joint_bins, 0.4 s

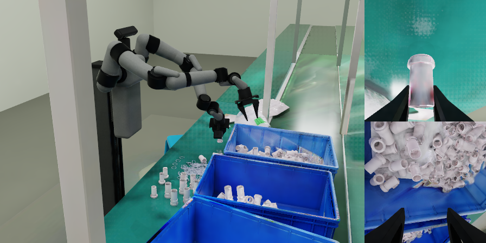R joints -66 12 -48 -67 -45 17 -81, 646 -77 271, 36 -15 -92, 88 38 28, 43. L joints -63 19 -86 -82 -17 72 -73, 449 154 73, -4 42 -91, -99 -15 -3, 24. Camera 894 -1727 848, -31 89 -34, 94 33 0

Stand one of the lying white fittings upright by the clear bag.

128 128 128 128 128 128 128 125 129 107 111 159 119 124 117 37
